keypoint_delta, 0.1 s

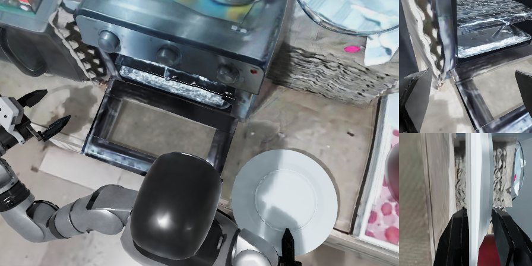R 209 890 9, 6 0 100, 0 -100 1, 21. L -319 736 278, 69 25 68, 71 -5 -70, 80. Camera 950, 0 96 28, 100 0 0

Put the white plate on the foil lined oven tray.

R503496504500467501500510499 L500500500
